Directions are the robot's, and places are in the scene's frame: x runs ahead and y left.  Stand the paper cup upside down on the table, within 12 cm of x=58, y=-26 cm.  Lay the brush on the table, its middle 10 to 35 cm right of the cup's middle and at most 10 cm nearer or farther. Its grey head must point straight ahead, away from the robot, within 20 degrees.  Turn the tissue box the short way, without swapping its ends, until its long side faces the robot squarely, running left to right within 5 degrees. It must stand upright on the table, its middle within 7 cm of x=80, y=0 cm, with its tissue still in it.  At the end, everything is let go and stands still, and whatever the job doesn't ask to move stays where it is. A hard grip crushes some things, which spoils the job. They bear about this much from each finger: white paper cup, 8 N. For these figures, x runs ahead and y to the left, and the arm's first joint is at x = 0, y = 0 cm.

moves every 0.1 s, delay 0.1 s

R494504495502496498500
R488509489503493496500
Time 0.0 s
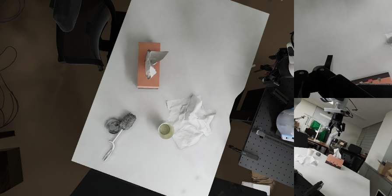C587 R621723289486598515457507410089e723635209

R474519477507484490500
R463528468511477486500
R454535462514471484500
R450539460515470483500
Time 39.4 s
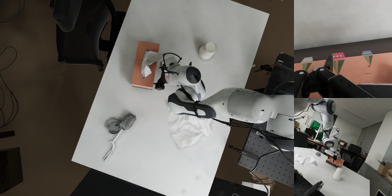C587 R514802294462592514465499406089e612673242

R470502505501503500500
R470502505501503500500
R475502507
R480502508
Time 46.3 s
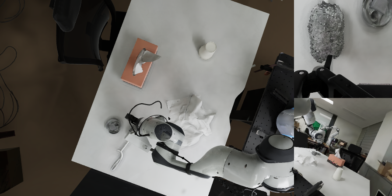C587 R483794230463593504423467555089e611688202

R514494462491502485500
R511497469493502486500
R507500484497502490500
R503503496500503494500
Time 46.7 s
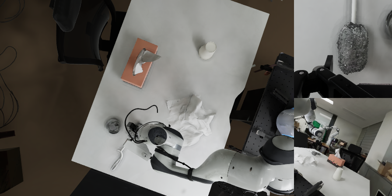C587 R487792217475597493420483557089e612685201

R500504503501503496500
R500504504502502496500
R499504504502502497500
R499504505502502497500
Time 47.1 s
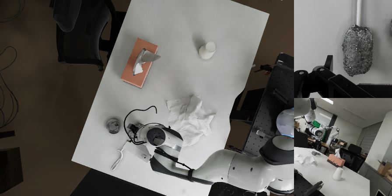C587 R488792216477597492419486557089e612685201

R497503505502502498500
R497503504
R496503504
R497504502
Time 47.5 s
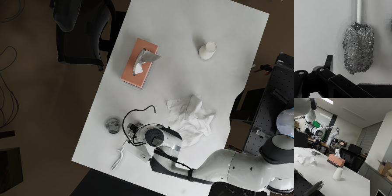C587 R488792217479598493420487559089e612686202

R498503502
R499502501
hold
hold
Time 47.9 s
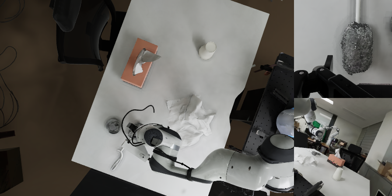C587 R488794217479598494420486559089e611687202

R500498499
R501498499
R501499499
R502499499
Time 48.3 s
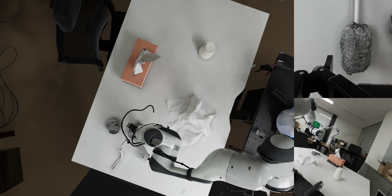C587 R488794217479598495420486558089e611688202

R502499499
R502499499
R502499499
R502499499
R502499499
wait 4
R500504500
R499508499
R496519497499501500500
R492530495
R489537494
R484541493
R480540495
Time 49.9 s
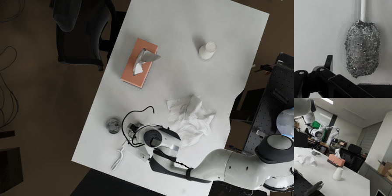C587 R489799216481598495420487559089e611691202

R478538496498501503500
R478533498498501503500
R479528497498500503500
R482522497498500503500
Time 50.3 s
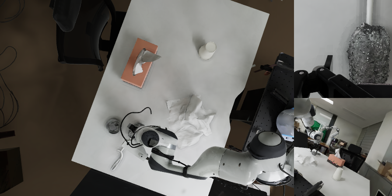C587 R487809216482598496421488560089e609700204

R484517496498499503500
R486511496498499503500
R488508497498500503500
R489506497497500502460
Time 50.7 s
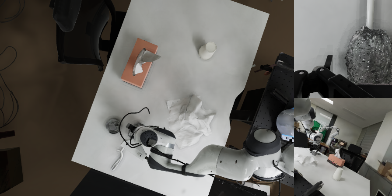C587 R485813216481598496421487559089e608705206

R490505498497500502460
R491505498498500502460
R492506498498500502460
R493506498498500502460
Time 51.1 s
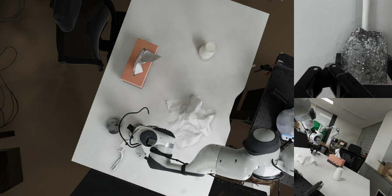C587 R484813216480598496421487560061e608706206

R494504497498499502460
R495503498499499501460
R497502498500499501460
R499503498500499500460
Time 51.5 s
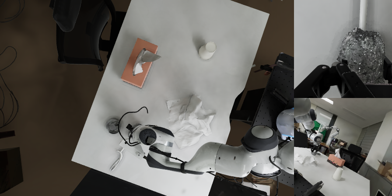C587 R483813215479598494421487560050e607707208

R501502499
R502502499
R503502500
R503502500
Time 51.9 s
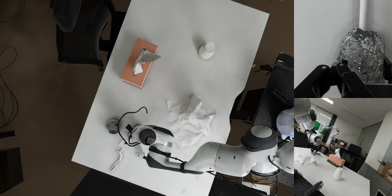C587 R482813215479598494421487560050e607707208

R504496500
R505490500
R507475500
R510460500
R512453501
R514448502
R515458502
R517470503
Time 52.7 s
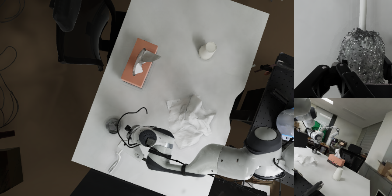C587 R481805214477597494421485560050e608702207

R517481504
R517486505
R515487505
R513486504
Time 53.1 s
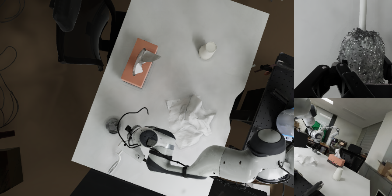C587 R482803214478597493421486560050e609698205

R512486504
R512491506
R512499508
R510506510
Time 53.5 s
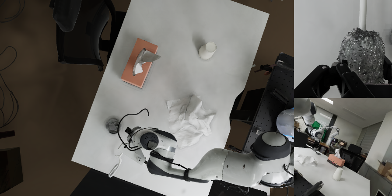C587 R483797213478597493420486558050e610694204

R507509509
R502508505
R499504501
R496501498
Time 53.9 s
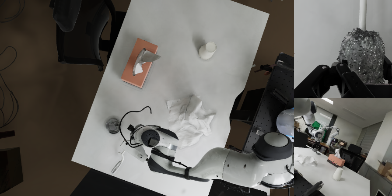C587 R486799216480598494420488559050e610693203

R495501498
R495501498
R495500499
R495500499
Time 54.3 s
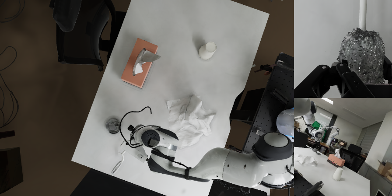C587 R486799215480598494420488559050e610693203

R495501500
R495501500
R496502501
R497502501
R497502502
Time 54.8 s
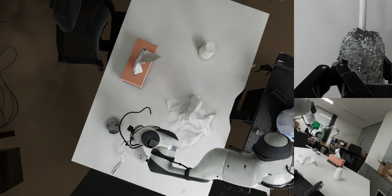C587 R486798215480598494420487559050e610693203

R498502502
R498501502
hold
hold
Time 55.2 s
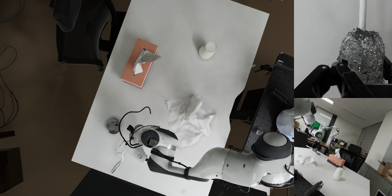C587 R485799215480598494420487559050e610694204

hold
hold
hold
hold
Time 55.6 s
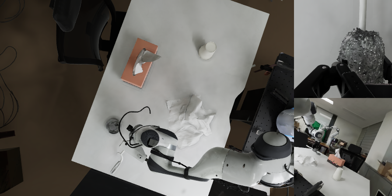C587 R485799215479598494420487559050e610694204

hold
R507499506500499500490
R512497514500496500490
R525493532500492500490
R538488548500487500490
R549482557499484499490
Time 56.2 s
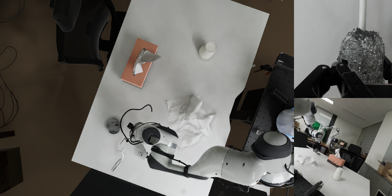C587 R486800221478597495419485556050e610692205

R557478559498482498490
R561475555497481498490
R563475551496480498490
R563475548496479499490e519436532
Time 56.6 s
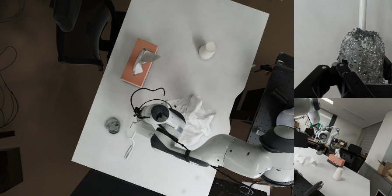C587 R496796242480598494411485543050e611682210

R563475547496479499490e521440535
R562475547497478499490
R561474548498477499490
R561474548498476499490
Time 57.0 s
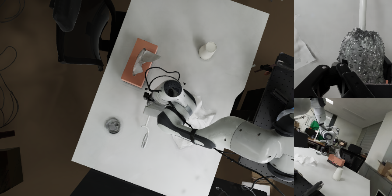C587 R510791261481598489405485527050e613670220

R561474547498475498490
R560475547497475498490
R559475547497474498490
R558475548497474498490
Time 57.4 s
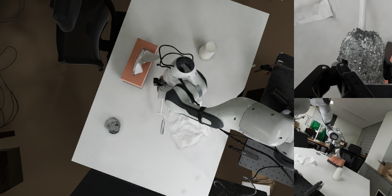C587 R522786280484598486401485506050e617662229

R558476549498473498490
R557477549498473498490e522477536
R556478550498473498490e521480535
R555480550498472498490
